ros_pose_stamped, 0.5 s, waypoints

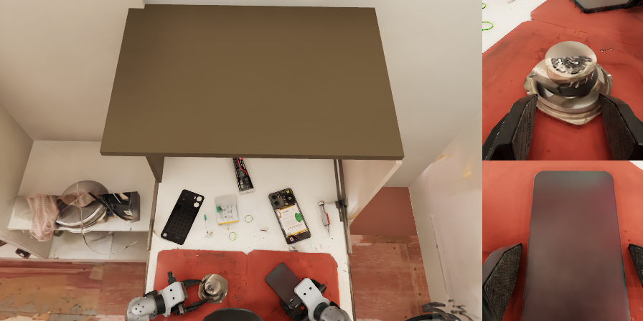R 198 -150 16, 54 51 -67, 68 -73 -1, 82. L 194 96 23, 35 -86 -39, -93 -38 1, 47. Camera 19 -3 1126, 46 0 -89, 1 -100 1
right_pose: {position: {x: 0.1976, y: -0.1499, z: 0.0163}, orientation: {x: -0.851, y: -0.333, z: -0.376, w: 0.151}}
right_gripper: {position: 0.0822}
left_pose: {position: {x: 0.1941, y: 0.0965, z: 0.0227}, orientation: {x: 0.693, y: -0.462, z: 0.458, w: 0.313}}
left_gripper: {position: 0.0468}

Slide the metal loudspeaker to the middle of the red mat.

right_pose: {position: {x: 0.1975, y: -0.1501, z: 0.0138}, orientation: {x: -0.851, y: -0.334, z: -0.377, w: 0.151}}
left_pose: {position: {x: 0.1949, y: 0.0804, z: 0.0246}, orientation: {x: 0.685, y: -0.470, z: 0.455, w: 0.320}}
left_gripper: {position: 0.0463}
